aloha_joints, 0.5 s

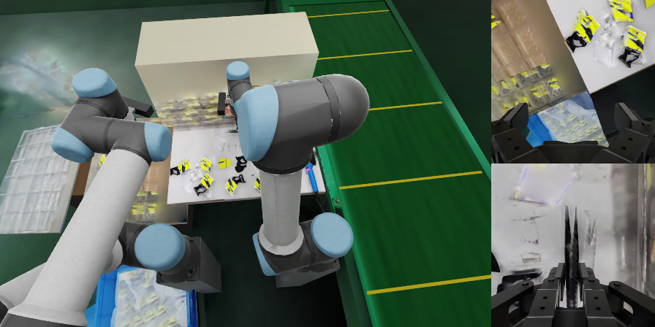R joints -171 -70 113 -131 -90 284, 489 -9 56, -4 0 -100, 100 -8 -4, 14. L joints -193 -124 129 -95 -90 12, 277 303 242, -1 0 -100, -43 -90 0, 85. Camera -157 4 924, 48 -2 -88, -7 -100 -1
[-3.377, -2.159, 2.255, -1.661, -1.572, 0.213, 0.99, -2.977, -1.228, 1.978, -2.280, -1.565, 4.959, 0.16]

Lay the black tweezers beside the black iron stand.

[-3.377, -2.159, 2.255, -1.661, -1.572, 0.213, 0.99, -2.977, -1.232, 1.974, -2.281, -1.564, 4.960, 0.15]
